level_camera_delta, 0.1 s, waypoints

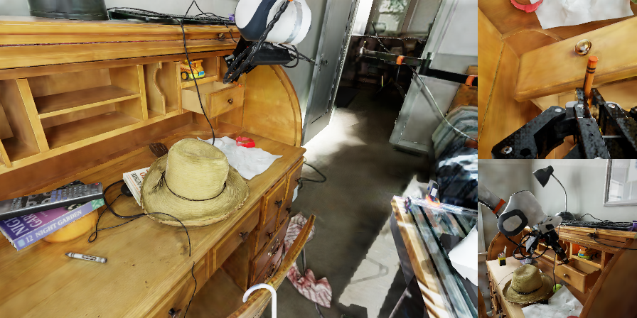R -7 167 862, -33 82 46, -83 -1 -56, 7. Camera 439, 3 48 88, 100 -6 0

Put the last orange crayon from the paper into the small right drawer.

R453493546503505499493
